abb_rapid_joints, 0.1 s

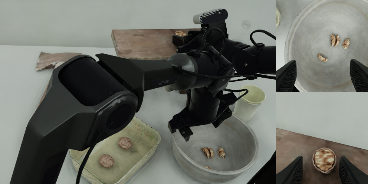R joints 25 112 -71 -2 -14 2, 507 -59 214, 84 41 -35, 44 -90 0, 45. L joints -57 113 -89 7 53 -79, 268 -61 138, 21 -22 -95, 30 -91 28, 67. Camera -234 214 718, 72 -17 -68, -12 -98 13
T_ROB_R: MoveAbsJ [25.5,112.3,-71.3,-2.4,-14.5,1.9], vmax, fine, tool0;
T_ROB_R: g_MoveTo 45.1;
T_ROB_L: MoveAbsJ [-57.0,112.8,-88.8,6.7,53.0,-79.0], vmax, fine, tool0;
T_ROB_L: g_MoveTo 67.4;

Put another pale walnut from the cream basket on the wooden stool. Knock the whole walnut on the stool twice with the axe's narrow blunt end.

T_ROB_R: MoveAbsJ [25.4,110.8,-71.1,-2.6,-14.0,2.4], vmax, fine, tool0;
T_ROB_R: g_MoveTo 45.6;
T_ROB_L: MoveAbsJ [-51.9,107.6,-84.3,7.3,53.3,-70.4], vmax, fine, tool0;
T_ROB_L: g_MoveTo 67.6;
